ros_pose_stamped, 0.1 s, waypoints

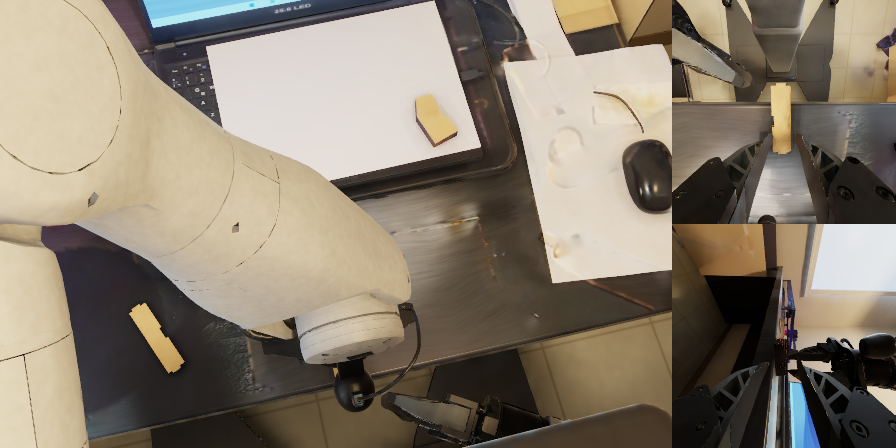R 149 -35 13, 51 86 0, 0 0 100, 40. L 219 8 35, 0 0 -100, 1 100 0, 35. Camera 102 39 817, 31 -7 -95, -23 -97 0
right_pose: {position: {x: 0.1488, y: -0.0350, z: 0.0130}, orientation: {x: 0.188, y: 0.682, z: 0.681, w: 0.189}}
right_gripper: {position: 0.0402}
left_pose: {position: {x: 0.2192, y: 0.0081, z: 0.0347}, orientation: {x: -0.004, y: -1.000, z: -0.002, w: 0.001}}
left_gripper: {position: 0.0348}

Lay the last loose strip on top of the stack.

right_pose: {position: {x: 0.1484, y: -0.0349, z: 0.0133}, orientation: {x: 0.189, y: 0.685, z: 0.679, w: 0.184}}
right_gripper: {position: 0.0415}
left_pose: {position: {x: 0.2193, y: 0.0075, z: 0.0607}, orientation: {x: -0.011, y: -1.000, z: -0.002, w: -0.002}}
left_gripper: {position: 0.0363}
